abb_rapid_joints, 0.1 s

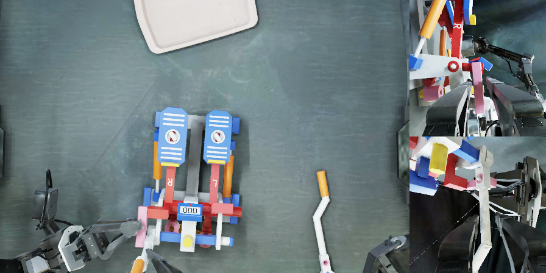R joints 34 44 -40 -55 88 -96, -162 86 175, 68 45 -58, -63 76 -15, 20. L joints -51 21 50 103 85 111, -116 105 122, 42 -91 0, -4 -2 100, 18. Camera 3 6 871, 3 -2 -100, 0 -100 2
T_ROB_R: MoveAbsJ [33.7,44.0,-39.9,-54.7,87.8,-95.7], vmax, fine, tool0;
T_ROB_R: g_MoveTo 19.8;
T_ROB_L: MoveAbsJ [-50.8,20.8,50.1,102.6,84.6,111.5], vmax, fine, tool0;
T_ROB_L: g_MoveTo 17.6;

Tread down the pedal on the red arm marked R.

T_ROB_R: MoveAbsJ [34.8,43.7,-41.4,-54.6,89.6,-96.3], vmax, fine, tool0;
T_ROB_R: g_MoveTo 19.0;
T_ROB_L: MoveAbsJ [-50.8,20.8,50.1,102.6,84.6,111.4], vmax, fine, tool0;
T_ROB_L: g_MoveTo 17.0;
